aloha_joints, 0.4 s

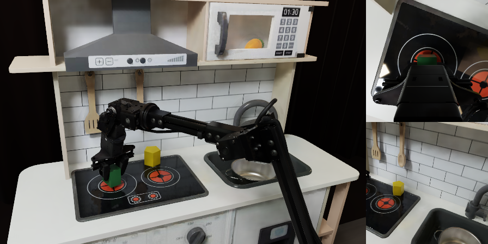R joints 31 26 -25 -3 73 14, 384 223 40, 24 8 -97, 30 -95 0, 26. Camera -199 332 394, 84 -39 -37, -41 -91 4
[0.549, 0.462, -0.428, -0.061, 1.281, 0.252, 0.51]

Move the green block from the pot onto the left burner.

[0.545, 0.465, -0.422, -0.066, 1.273, 0.254, 0.00]
